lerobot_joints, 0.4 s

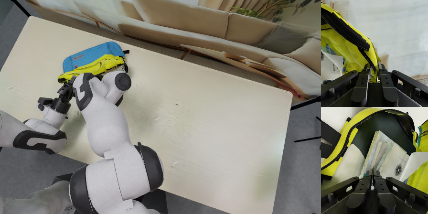R joints 23 42 14 -102 53 163 137, 590 212 52, 15 55 -82, 27 78 57, 1. L joints 12 20 10 -157 -148 80 47, 526 289 185, 96 -19 19, -21 -7 97, 13. Camera 324 -178 1003, 23 7 -97, 28 -96 0
{"right_j1.pos": 23.3, "right_j2.pos": 41.7, "right_j3.pos": 13.6, "right_j4.pos": -102.1, "right_j5.pos": 52.6, "right_j6.pos": 162.7, "right_j7.pos": 136.8, "right_grip.pos": 2, "left_j1.pos": 12.4, "left_j2.pos": 20.1, "left_j3.pos": 10.2, "left_j4.pos": -157.2, "left_j5.pos": -147.8, "left_j6.pos": 79.5, "left_j7.pos": 47.0, "left_grip.pos": 16}

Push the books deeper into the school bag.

{"right_j1.pos": 26.2, "right_j2.pos": 44.4, "right_j3.pos": 11.1, "right_j4.pos": -98.4, "right_j5.pos": 49.7, "right_j6.pos": 162.9, "right_j7.pos": 140.5, "right_grip.pos": 0, "left_j1.pos": 12.4, "left_j2.pos": 20.1, "left_j3.pos": 10.2, "left_j4.pos": -157.2, "left_j5.pos": -147.8, "left_j6.pos": 79.5, "left_j7.pos": 47.0, "left_grip.pos": 0}
